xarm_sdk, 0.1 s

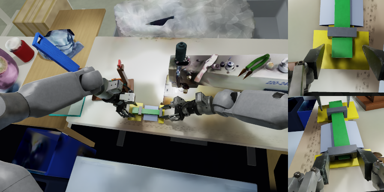R 484 85 18, 3 88 -47, 100 -3 0, 42. L 484 205 43, -1 -39 -92, -100 2 0, 59. Camera 154 -2 870, 44 18 -88, 8 -98 -16
right.set_servo_cartesian([484.2, 84.7, 18.3, -179.9, -62.2, 88.2])
right.set_gripper_position(403)
left.set_servo_cartesian([484.0, 205.2, 43.0, 180.0, -22.7, -90.9])
left.set_gripper_position(569)

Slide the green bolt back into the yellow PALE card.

right.set_gripper_position(0)
left.set_servo_cartesian([486.8, 216.9, 68.1, 180.5, -22.7, -90.9])
left.set_gripper_position(581)
